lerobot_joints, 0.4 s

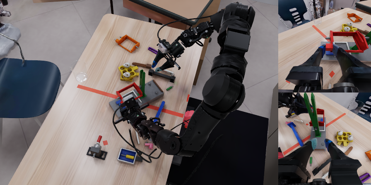R joints 0 56 -40 93 33 19 4, 264 -124 140, 56 67 -49, 77 -64 0, 23. L joints -22 -35 64 62 -41 -7 -19, 349 78 100, 72 -60 -34, -64 -77 0, 19. Camera 99 646 1151, 16 -52 -84, -95 -30 0
{"right_j1.pos": 0.0, "right_j2.pos": 56.5, "right_j3.pos": -40.2, "right_j4.pos": 92.6, "right_j5.pos": 33.3, "right_j6.pos": 19.0, "right_j7.pos": 4.1, "right_grip.pos": 25, "left_j1.pos": -22.5, "left_j2.pos": -34.6, "left_j3.pos": 63.8, "left_j4.pos": 61.8, "left_j5.pos": -40.7, "left_j6.pos": -7.1, "left_j7.pos": -19.3, "left_grip.pos": 20}

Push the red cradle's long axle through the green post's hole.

{"right_j1.pos": 0.0, "right_j2.pos": 56.5, "right_j3.pos": -40.2, "right_j4.pos": 92.6, "right_j5.pos": 33.3, "right_j6.pos": 19.0, "right_j7.pos": 4.1, "right_grip.pos": 25, "left_j1.pos": -21.6, "left_j2.pos": -34.4, "left_j3.pos": 64.2, "left_j4.pos": 63.7, "left_j5.pos": -40.5, "left_j6.pos": -5.7, "left_j7.pos": -18.5, "left_grip.pos": 0}
